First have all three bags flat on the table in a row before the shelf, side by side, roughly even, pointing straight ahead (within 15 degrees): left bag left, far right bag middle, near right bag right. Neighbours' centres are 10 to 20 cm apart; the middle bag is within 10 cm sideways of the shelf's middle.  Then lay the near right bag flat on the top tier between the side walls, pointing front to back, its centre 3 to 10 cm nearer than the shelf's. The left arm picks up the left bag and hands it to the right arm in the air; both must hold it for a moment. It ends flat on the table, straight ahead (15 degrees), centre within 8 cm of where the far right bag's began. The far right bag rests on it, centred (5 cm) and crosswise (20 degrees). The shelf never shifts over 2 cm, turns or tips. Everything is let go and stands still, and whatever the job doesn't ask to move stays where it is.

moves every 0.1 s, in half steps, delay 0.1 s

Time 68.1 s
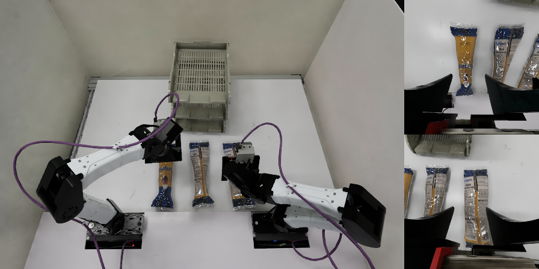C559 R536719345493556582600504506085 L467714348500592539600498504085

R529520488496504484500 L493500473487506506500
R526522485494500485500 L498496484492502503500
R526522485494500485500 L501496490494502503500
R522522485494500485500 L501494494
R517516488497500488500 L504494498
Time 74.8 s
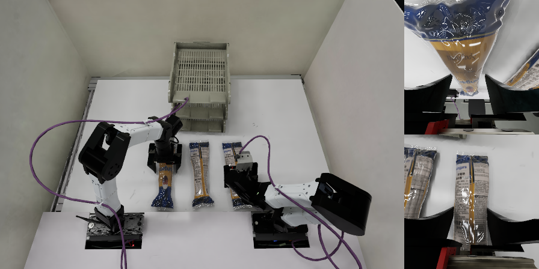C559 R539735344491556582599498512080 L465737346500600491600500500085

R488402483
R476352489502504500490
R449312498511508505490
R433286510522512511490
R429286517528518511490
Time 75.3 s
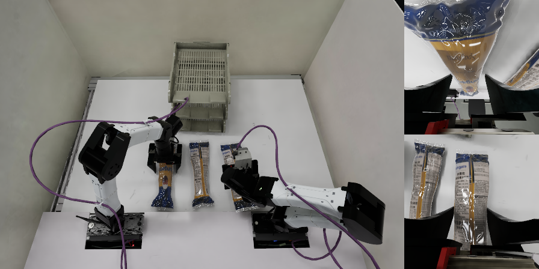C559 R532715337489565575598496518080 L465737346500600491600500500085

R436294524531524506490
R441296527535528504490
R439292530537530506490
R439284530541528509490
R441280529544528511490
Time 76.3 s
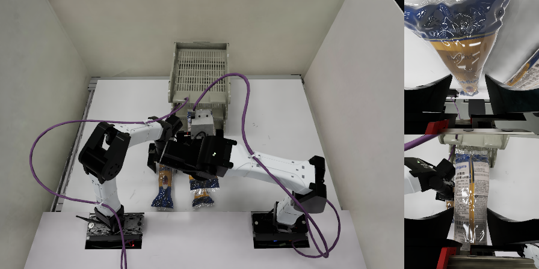C559 R500666342497559581600497506080 L465737346500600491600500500085

R526406668534514500490
R521418675533508504490
R501422671531502508490
R482428667530498512490
R472424669528496515490
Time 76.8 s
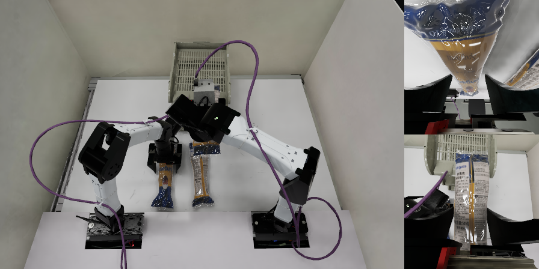C559 R506668374508559581599487499080 L465737346500600491600500500085

R470410671531498520490
R475394672535498524490
R483388655537500524490
R487388641537500522490
R488394616535500520490
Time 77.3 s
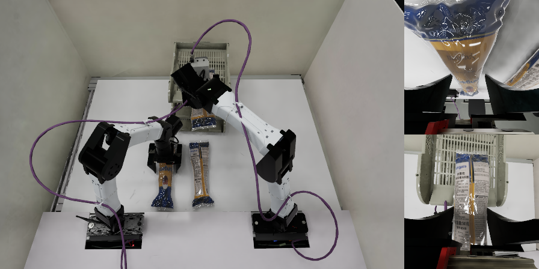C559 R503672399507561579599488501080 L465737346500600491600500500085

R490402596533502520490
R495418577528502519490
R502430566526504515490
R505438560524504515490
R505440558524506515490
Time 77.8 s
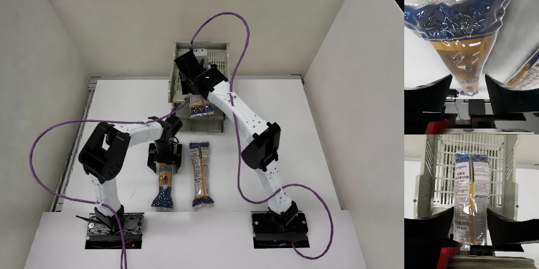C559 R501678412504563577599490503080 L465737346500600491600500500085

R504430550528506517490
R503436542526506515490
R502444534524506511490
R502452532521506509490
R502462530519506510490 L500500502500500500460
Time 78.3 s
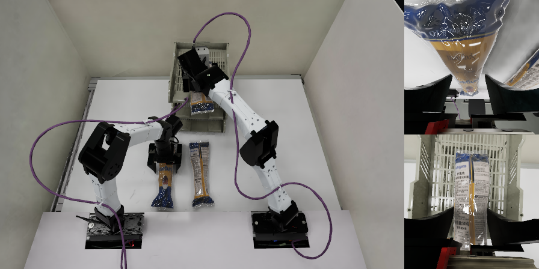C559 R502679416502563578600493502080 L465737346500600491600500500080

R502470530519506510490 L500500502500500500460
R501478528517506508490 L500500502500500500460
R504486520511506507490 L502500502500500500460
R506486515508506503490 L502500502500500500460
R506484513508506503490 L502500502500500500460
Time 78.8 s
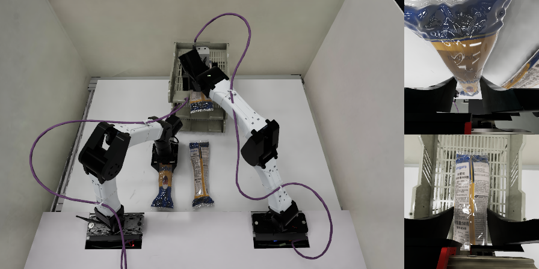C559 R501679418501561579600496502080 L465737346499600491600501500054

R507486511508506503514 L502500502500500500460
R507484511508506503506
R507484511508506501506
R505476511508504503500
R503474510510504503500
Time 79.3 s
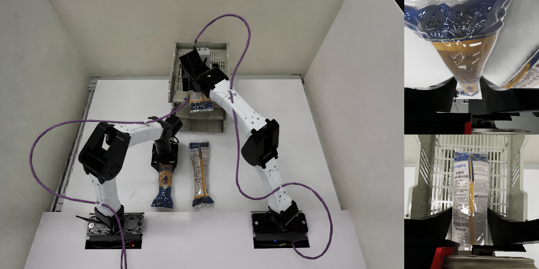C559 R501680418501561579600496501085 L465737346499600491600501500054

R503474510510504503500
R503476508508504503500
R505454505514504502500
R504434502518504502500
R504412498524502501500
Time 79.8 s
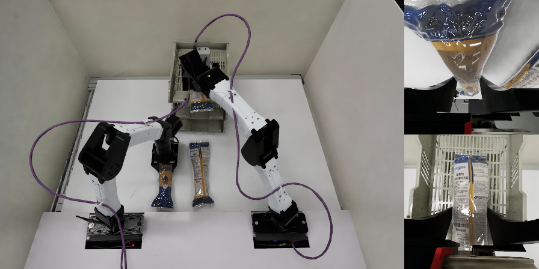C559 R501680419502560580600496501085 L465737346499600491600501500054

R503390494530502500500
R506374465531502502500
R506360437529504503500
R506360397527502505500
R506376370521502506500
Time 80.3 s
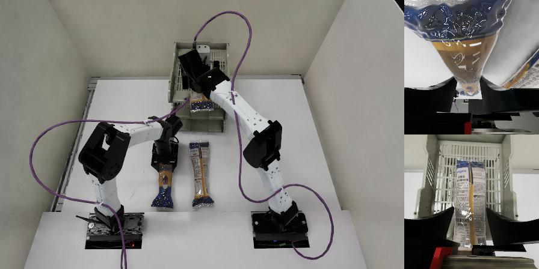C559 R502668414503552585600495499085 L465737346499600491600501500054

R511432345512502503500
R509470340506502503500
R510504338502500502500
R509512340502496504500
R509528346502484504500 L500474498
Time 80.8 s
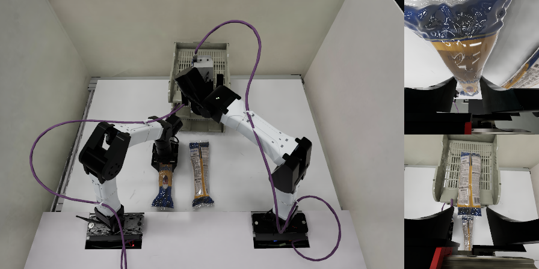C559 R503663384501550587600493503085 L465737346499600491600500500054

R508538348501474506500 L500448496
R503556359498460504500 L501414494500496500490
R492566366495448507500 L502386486498492500490
R482582371491436505500 L512376482496474500490
R472592370488426501500 L524378481496458500490
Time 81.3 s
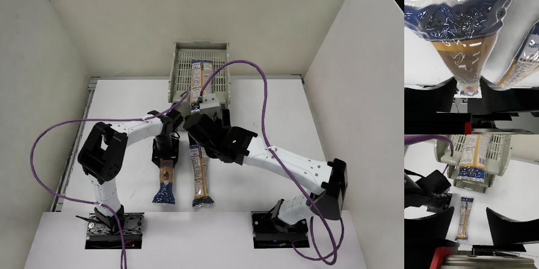C559 R508678354479553582596493529085 L468725350501600493600500506054

R466594369488422501500 L542402479494438499490
R462592368488418501500 L553422475490424499490
R464576386488428501500 L562440476490414497490
R466558405490438503500 L569446484489406495490
R468528437494458503500 L565456488491414495490
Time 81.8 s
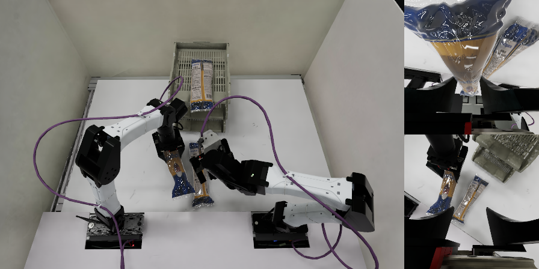C559 R506694335453559566579495561085 L476715351502600495591501542054

R473514459496472502500 L559464489491424495490
R479502474498482502500 L541472487491448495490
R486502482498486502500 L526482485491468495490
R488504481498486500500 L514486484491484495490
R490506481498488500500 L512488484493492493490
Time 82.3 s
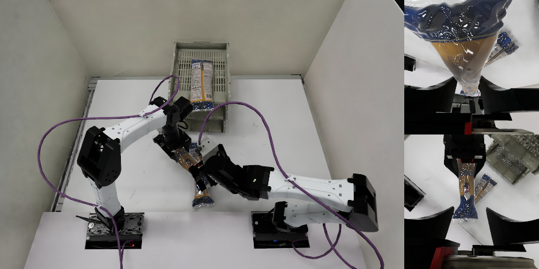C559 R504695332447558562574497567085 L482712351503600495574501568054

R494506485498490500500 L512488486493496493490
R497506488498494500500 L512486486493498493490
R500502496 L510488487495498493490
L509490491497500494490
L505492493
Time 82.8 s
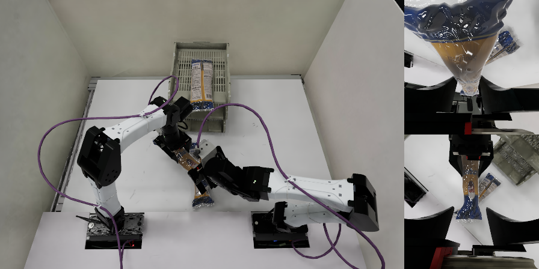C559 R503696330444559558571498570085 L483711350505600492572502569054

L503494496
L500494498
L498494500
L498494500
L498496500
R486514516 L498496500
R470530532 L498496500
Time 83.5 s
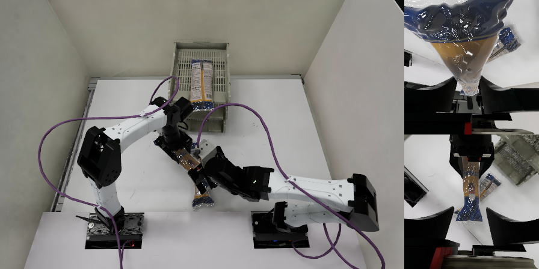C559 R502696330444558558571498570085 L484711349506599492572501569054

R454550550 L498496500
R445566559 L498496500
R450556556
R451538548
R457524542503496506500
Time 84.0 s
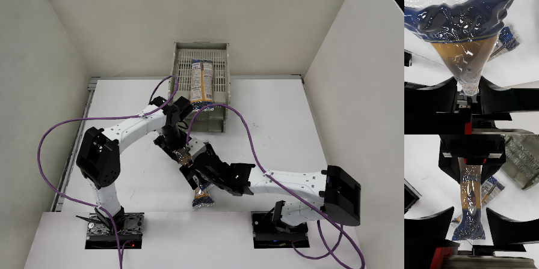C559 R495706338446561558571497570085 L484710350507600493572500569054

R458520539
R469514530
R478504521
R486492516
R490490513
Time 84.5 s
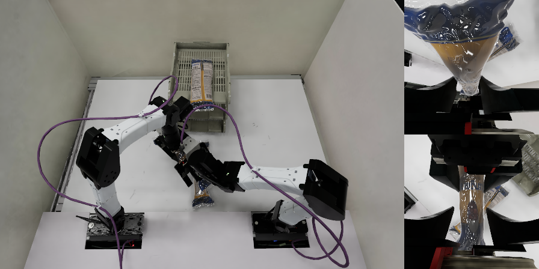C559 R491710341444560557570497571085 L484710350507600493572500569054

R494492513
R494494513
R493494509
R493494505
R494492503
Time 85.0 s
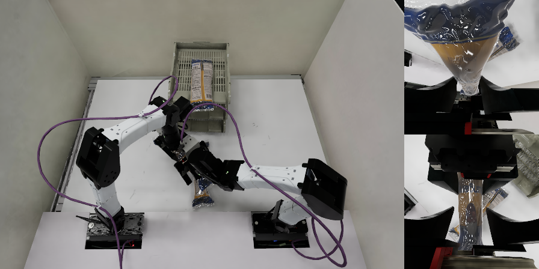C559 R490710343444559558570497571085 L484710349506600493572500569054

R498494500
hold
hold
hold
R500500500500502500460
R500498500500502500460
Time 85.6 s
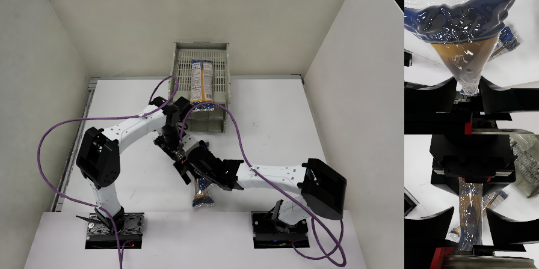C559 R490709343444559558570498571074 L484711349506600493572501569054

R500500500500502500460
R500500498498500500460
R500500498498500500460
R500500498498500500460
R500498498498500500460
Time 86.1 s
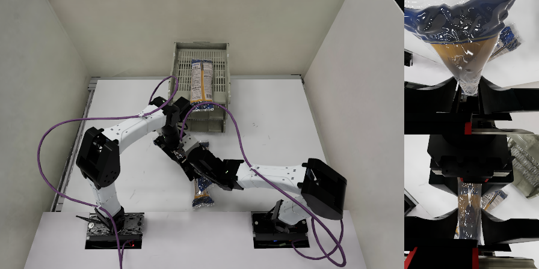C559 R490709343444559558571497571051 L484711349506600492572501569054

hold
hold
hold
hold
hold
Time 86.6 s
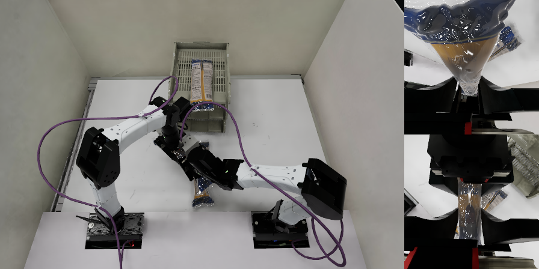C559 R490709343444560558571497571051 L484711349506599492572501569054

hold
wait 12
L500500500498500500532
L500500500498500500532
L500500500500500500530
R493490507506502503490
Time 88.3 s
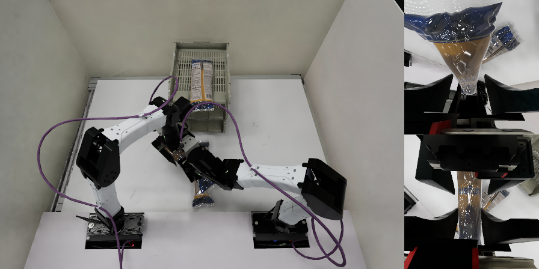C559 R492711341446564555570498571051 L484711349507599493572500569085

R488482514509502509490
R486480514511502509490
R486480514511502509490
R488482514509502509490 L496476500
R493486511509502505490 L493452505
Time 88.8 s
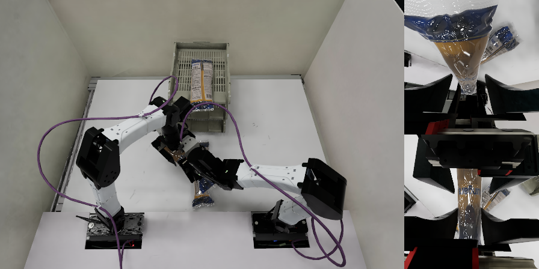C559 R491710342445562556570499571051 L484710350507599493572500569085

R518490498508508503490 L477418507500504502500
R542494483506514501490 L460400503501508506500
R593494467506528503490 L416416486508524513500
R631486452507538505490 L378436473514538518500
R663482462507548505490 L346462458523552525500
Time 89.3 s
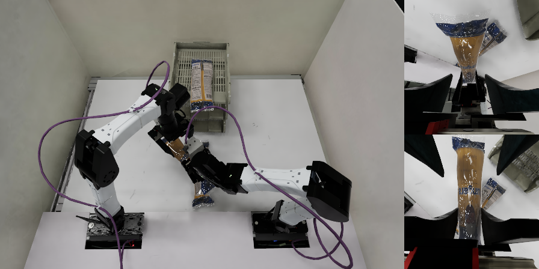C559 R498709339448557563576497565051 L479694352508600500576494564085

R683488482504556502490 L331476456528562529500
R696508502502562496490 L330490462530566533500
R707528509497562488490 L335496472530568533500
R712542519494560483490 L365502484526560529500
R715546528493558479490 L392504493523552525500
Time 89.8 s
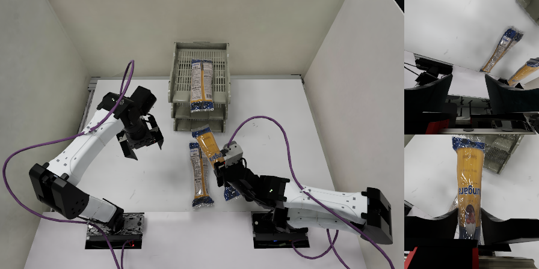C559 R527702338462548579591505540051 L450688343499598518593494536085

R705548546491552477490 L436510504514538518500
R688552554489542475490 L465516510506526515500
R652558572485526478490 L484516514501516512500
R611560585481506480490 L490518515499510508500
R560554610485486490490 L492518513499506508500
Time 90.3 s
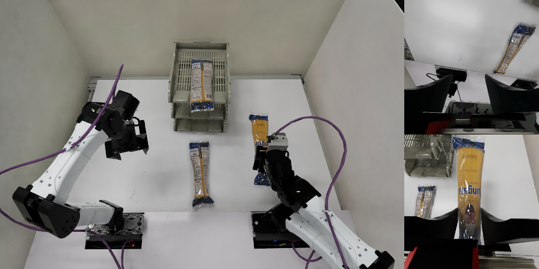C559 R567707353505551586600499495051 L443687342498597525598497521085

R527538636494474499490 L494518513499504506500
R507516658507468505490 L493516511499502506500
R505488675517470508490 L495512509
R509452692531476508490 L497506506
R516436701537480506490
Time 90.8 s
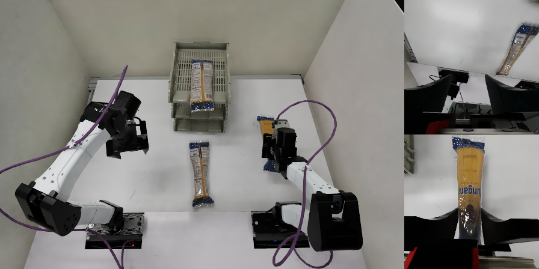C559 R577723374504566575600496498051 L442689343495597524598500519085

R513454670533482504490
R508482632523484503490
R498520579511486505490
R489546546503486506490
R485542526501486506490
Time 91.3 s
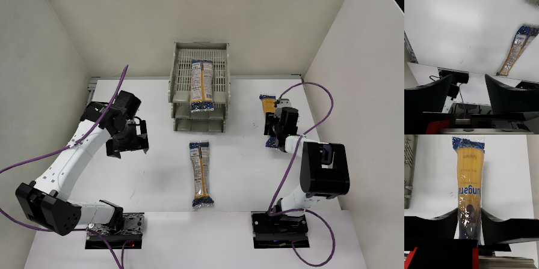C559 R582728396503560580600496500051 L442689344495597525598500519085

R486528520503488506490
R486512518505488505490
R486506518505490505490
R486502514505490505535
R485498512503490506535
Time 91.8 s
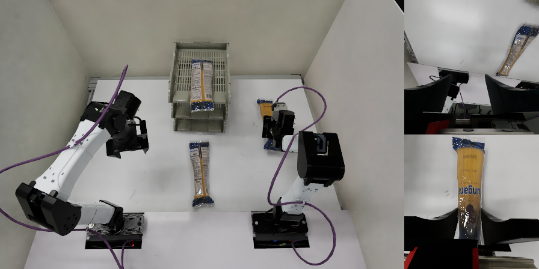C559 R582732398503560580600495500067 L442689344495597525598500519085

R487492510505490505532
R485506496497490506500
R483528476485488506500
R482540466479488507500
R484542466477490507500
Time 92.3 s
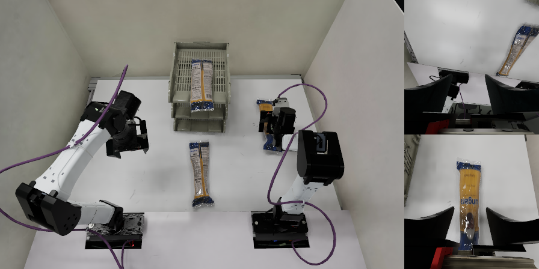C559 R581727403500551586600496502085 L442689344495597525598500519085

R488516455477492507500
R491490447478496505500
R488442433480498502500
R483404424484500500500
R450424403478498501500
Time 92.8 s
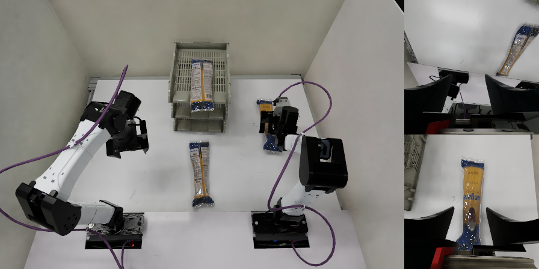C559 R580714397498552585600497505085 L442689344495597525598500519085

R424460390468500500500
R389514379458500501500
R377548370450504500500
R385558367449510498500
R395556366451514494500
